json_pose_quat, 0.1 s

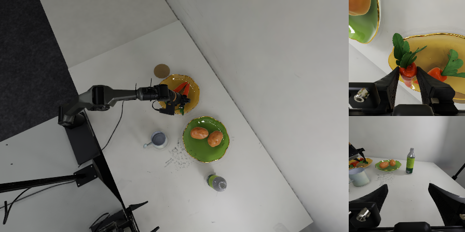R 181 -299 165, 97 -2 -24, 0 -99 11, 100. L 561 111 70, 45 -6 -89, -63 68 -37, 38. Camera 370 -158 955, 12 23 -96, 88 -47 0
{"right": {"position": [0.181, -0.299, 0.165], "rotation": [0.042, 0.786, 0.035, 0.615], "gripper": 0.100}, "left": {"position": [0.561, 0.111, 0.070], "rotation": [0.204, -0.379, 0.895, -0.119], "gripper": 0.038}}

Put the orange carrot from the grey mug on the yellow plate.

{"left": {"position": [0.562, 0.115, 0.052], "rotation": [0.204, -0.380, 0.895, -0.111], "gripper": 0.000}}
